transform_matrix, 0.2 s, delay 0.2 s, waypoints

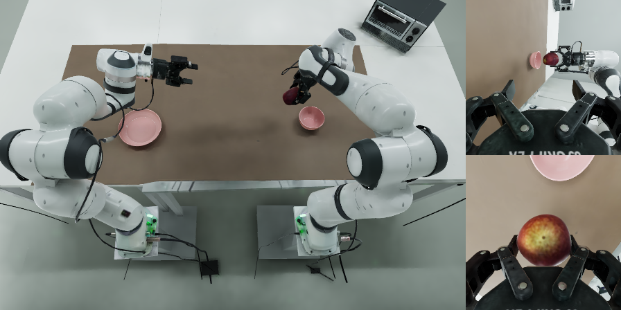R 482 -287 174, -3 31 -95, -100 -3 2, 74. L 508 125 278, 9 -94 -34, 3 -34 94, 87. Camera -213 1 1156, 39 -2 -92, -1 -100 2
right matrix: 0.018 -0.999 -0.029 0.482 -0.951 -0.026 0.308 -0.287 -0.308 0.022 -0.951 0.174; gripper: 0.074
left matrix: 0.995 0.025 0.093 0.508 0.096 -0.337 -0.937 0.125 0.008 0.941 -0.338 0.278; gripper: 0.087

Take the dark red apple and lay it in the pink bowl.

right matrix: -0.016 -1.000 -0.005 0.449 -0.999 0.015 0.048 -0.388 -0.048 0.006 -0.999 0.131; gripper: 0.034
left matrix: 0.997 0.027 0.073 0.496 0.078 -0.349 -0.934 0.133 0.000 0.937 -0.350 0.277
